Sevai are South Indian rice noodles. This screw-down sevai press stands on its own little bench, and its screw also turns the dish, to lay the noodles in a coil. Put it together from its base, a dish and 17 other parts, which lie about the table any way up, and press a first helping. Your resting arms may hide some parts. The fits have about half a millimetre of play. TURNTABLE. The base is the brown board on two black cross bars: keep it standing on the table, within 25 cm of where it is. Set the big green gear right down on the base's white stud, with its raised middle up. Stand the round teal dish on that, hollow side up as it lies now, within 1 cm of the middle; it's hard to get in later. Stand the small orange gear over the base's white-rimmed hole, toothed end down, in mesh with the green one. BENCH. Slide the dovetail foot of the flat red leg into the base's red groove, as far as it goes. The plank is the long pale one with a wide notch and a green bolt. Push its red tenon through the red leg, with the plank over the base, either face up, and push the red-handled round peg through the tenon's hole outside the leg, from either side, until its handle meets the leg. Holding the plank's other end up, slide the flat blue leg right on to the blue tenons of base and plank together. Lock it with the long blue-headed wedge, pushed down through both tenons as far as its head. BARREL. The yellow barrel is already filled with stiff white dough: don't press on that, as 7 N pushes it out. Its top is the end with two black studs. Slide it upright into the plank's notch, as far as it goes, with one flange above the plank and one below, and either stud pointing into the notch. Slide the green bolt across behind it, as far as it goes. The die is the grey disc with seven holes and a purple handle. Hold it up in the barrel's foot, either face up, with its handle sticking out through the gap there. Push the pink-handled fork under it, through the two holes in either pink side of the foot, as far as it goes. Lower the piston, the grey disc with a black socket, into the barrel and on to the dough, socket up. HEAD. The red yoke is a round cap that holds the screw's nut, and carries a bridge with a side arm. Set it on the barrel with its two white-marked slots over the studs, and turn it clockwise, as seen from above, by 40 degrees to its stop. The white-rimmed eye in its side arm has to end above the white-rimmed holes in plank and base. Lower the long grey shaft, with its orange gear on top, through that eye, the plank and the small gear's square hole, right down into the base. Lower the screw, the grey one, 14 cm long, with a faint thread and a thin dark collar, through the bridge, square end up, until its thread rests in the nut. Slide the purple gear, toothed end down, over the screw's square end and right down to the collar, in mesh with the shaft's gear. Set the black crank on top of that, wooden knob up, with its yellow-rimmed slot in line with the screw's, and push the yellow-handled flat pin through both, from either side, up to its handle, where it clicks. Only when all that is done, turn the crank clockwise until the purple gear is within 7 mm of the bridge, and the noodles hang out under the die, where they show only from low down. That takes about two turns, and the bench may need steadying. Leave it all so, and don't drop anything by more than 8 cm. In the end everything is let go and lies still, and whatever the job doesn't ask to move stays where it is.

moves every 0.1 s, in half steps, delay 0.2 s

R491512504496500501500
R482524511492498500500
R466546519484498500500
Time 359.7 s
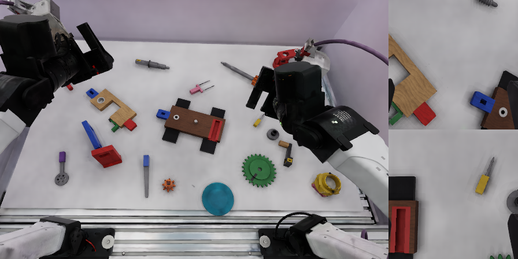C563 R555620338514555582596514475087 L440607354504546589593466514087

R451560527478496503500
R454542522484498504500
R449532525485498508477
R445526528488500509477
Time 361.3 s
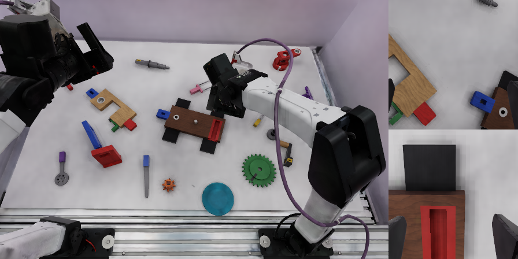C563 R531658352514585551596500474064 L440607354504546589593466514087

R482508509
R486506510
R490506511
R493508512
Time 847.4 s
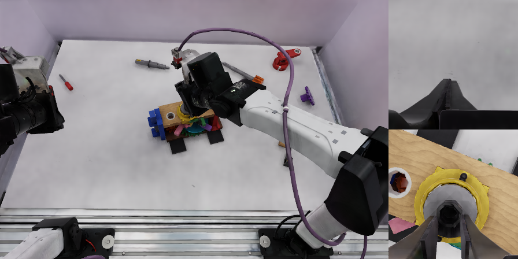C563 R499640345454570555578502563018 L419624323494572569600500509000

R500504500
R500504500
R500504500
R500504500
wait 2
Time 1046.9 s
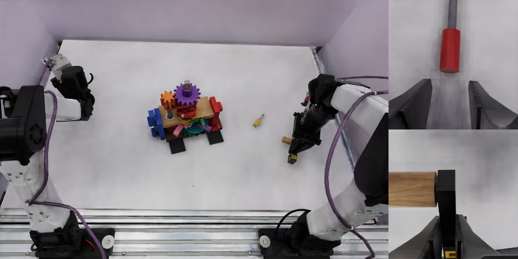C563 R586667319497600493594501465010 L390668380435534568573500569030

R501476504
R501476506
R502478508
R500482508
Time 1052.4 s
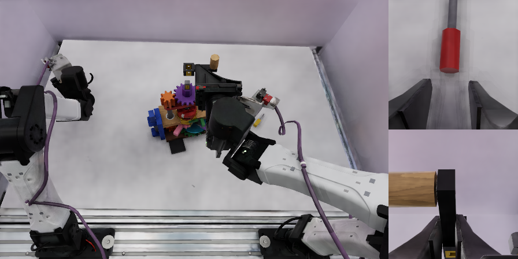C563 R508601346499499600501600501010 L390668380435534568573500569030

R496530499500502502491
R497530497
R497532497
R497528497
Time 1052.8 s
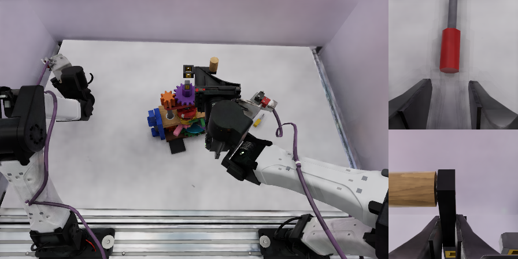C563 R508603346499499600500600501010 L390668380435534568573500569030

R498524499
R498516499
R497512497
R499512496
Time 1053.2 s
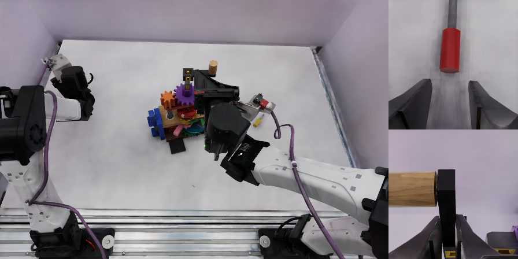C563 R508605346499499600501600501010 L390668380435534568573500569030

R499512496
R500512498
hold
R500496500
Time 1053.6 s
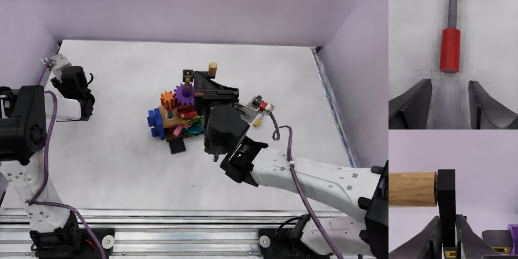C563 R507607346499499600501600501010 L390668380435534568573500569030

R500494500
hold
hold
hold
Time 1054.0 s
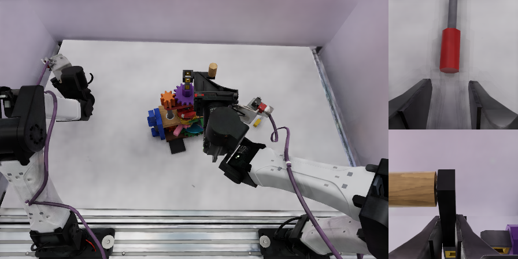C563 R508607346500498600499600502010 L390668380435534568573500569030

hold
R498508499498498499491
R498514499496494499491
R498518499496494499491
R496516499496494499491
R496510499
R496506499
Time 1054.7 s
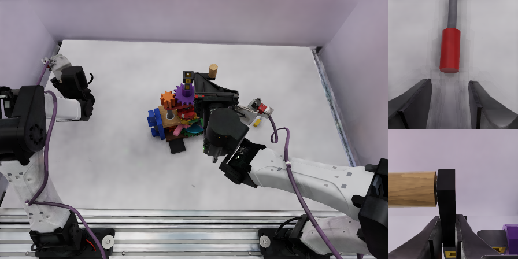C563 R508608346500498600499600502010 L390668380435534568573500569030

R496506501
R496506501
R496506499
R496506501
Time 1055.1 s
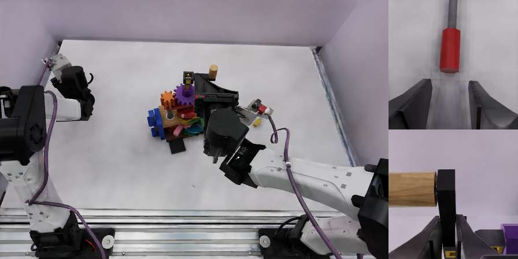C563 R508608346500498600498600502010 L390668380435534568573500569030

R498504500
hold
hold
hold
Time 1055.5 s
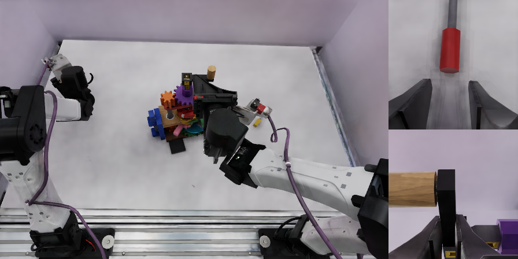C563 R507609345497499600499600501010 L390668380435534568573500569030

R502496500
R504494499
R504494499
R504494499
R504494499
R502494500
R502494500
R502494500
R502494500
R502496500
hold
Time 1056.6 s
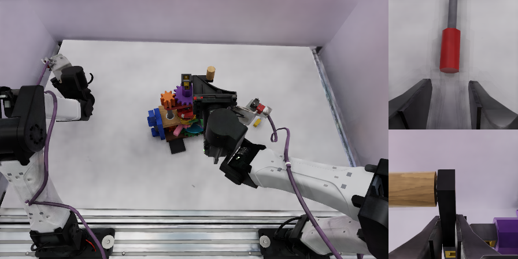C563 R507609345497500600499600500010 L390668380435534568573500569030

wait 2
R502502501
R504504501
R504506501500500502491
R502506501503502503491
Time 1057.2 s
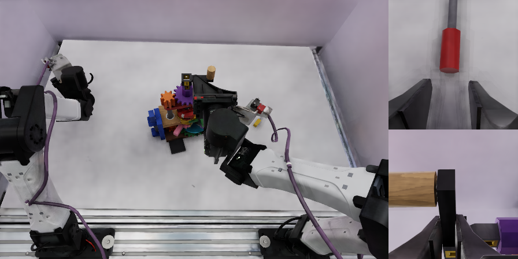C563 R507609345497500600499600500010 L390668380435534568573500569030

R503510503
R501516504
R499518504
R497524505
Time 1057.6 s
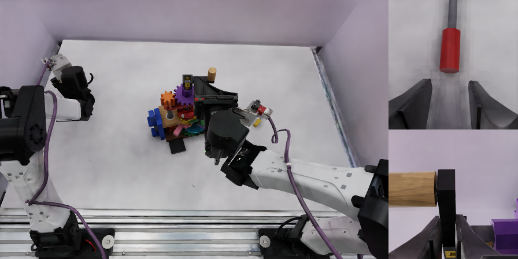C563 R507610345497499600498600501010 L390668380435534568573500569030

R495530505
R495536505497500497491
R495542505495500495491
R495544505494500491491
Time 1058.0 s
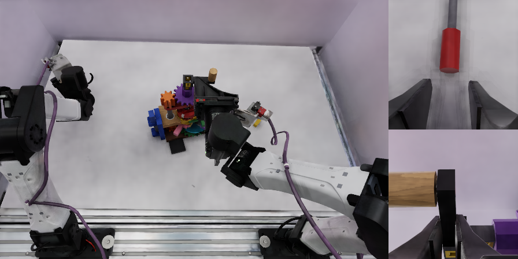C563 R508610345497497600496600503010 L390668380435534568573500569030

R495544505494500491491
R496544507493500489491
R496542507493502489491
R496544507491502490491
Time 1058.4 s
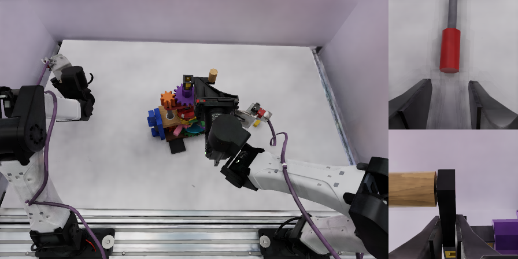C563 R508610344497496600494600504010 L390668380435534568573500569030

R496542507491502488491
R496542507491500488491
R497538505493500489491
R499522502496500493491
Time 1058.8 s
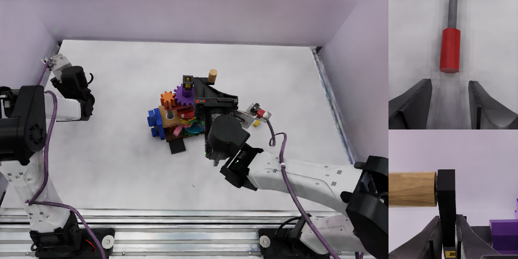C563 R507612345497497600495600503010 L390668380435534568573500569030

hold
hold
hold
hold
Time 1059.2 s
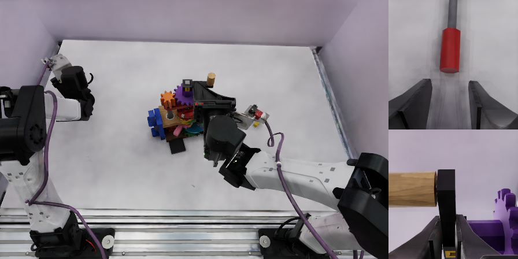C563 R507615345497499600498600500010 L390668380435534568573500569030

hold
R500502500500500498514
R500500500500500500513
R500502500500500500512
R500496500
R500488484
R500488465
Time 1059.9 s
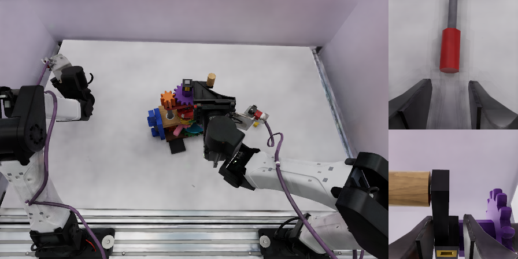C563 R507616345497500600500600500022 L390668380435534568573500569030

R505488443
R510488425499502502500
R534496428493506489500
R557500441488512476500
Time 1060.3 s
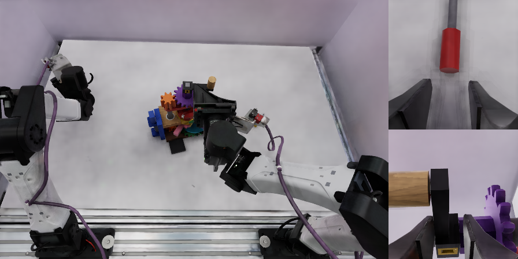C563 R507616341497500600500600500022 L390668380435534568573500569030

R581502459486518468505
R587510468484520461505
R582526472481518455500
R578542475477518450500
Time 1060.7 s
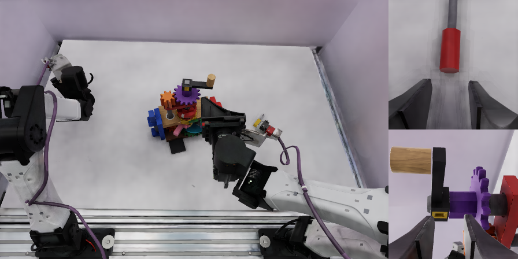C563 R514617333500505600510599495024 L390668380435534568573500569030

R577548477477518448500
R577548479477518448500
R576548483477518448500
R577548485477518448500
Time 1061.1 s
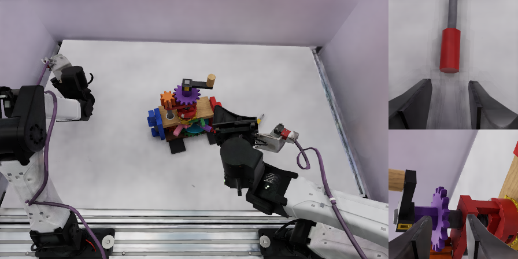C563 R523622329507515599531594484026 L390668380435534568573500569030

R576544491477520450500
R573540494478520452500
R568534500478518454500
R561530506479518456500
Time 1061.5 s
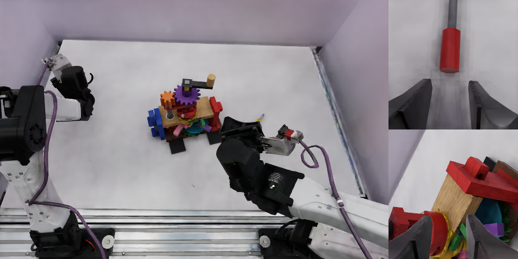C563 R532632327517525595553579470026 L390668380435534568573500569030

R554530511479516456500
R551532514479516456500
R548534519479514458500
R545534524479514458500
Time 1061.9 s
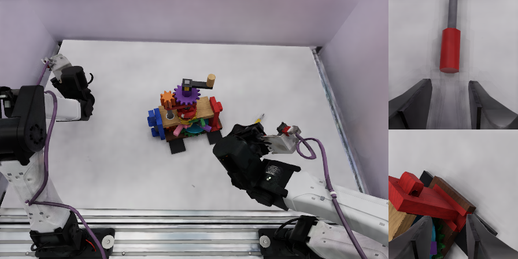C563 R541642327529534590567559456026 L390668380435534568573500569030

R541534531480512460500
R535534535480510460500
R533536541478510462500
R530538548479508464500
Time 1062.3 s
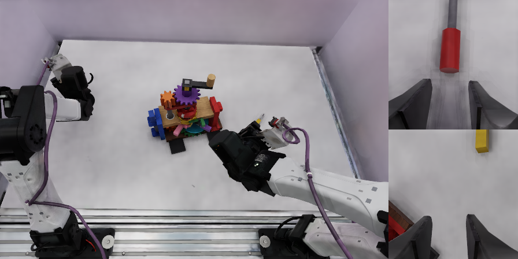C563 R548653329542539582576534445026 L390668380435534568573500569030

R516516541490506476500
R511510543494504483500
R503504547499504488500
R501504553500504490500
